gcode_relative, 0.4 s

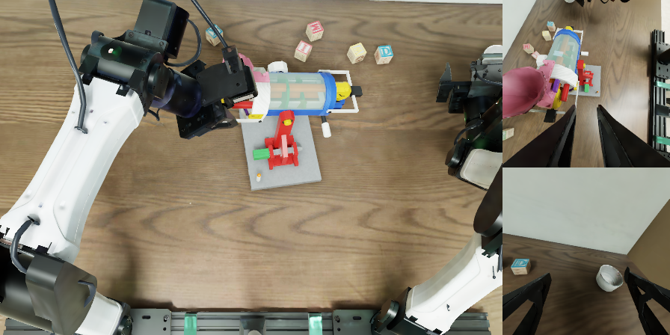R 501 -447 132, 97 -18 -18, -12 -94 31, 100. L 335 47 239, 12 -61 -78, -97 -23 3, 30. Camera 40 33 856, 32 -3 -95, 0 -100 4

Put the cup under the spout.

T1 G91 G1 X-9.9 Y-68.1 Z-50.8 A10.8 B-2.4 C-9.0 S100.9
T2 G91 G1 X-44.8 Y-26.5 Z-65.3 A3.7 B-2.4 C13.5 S29.8
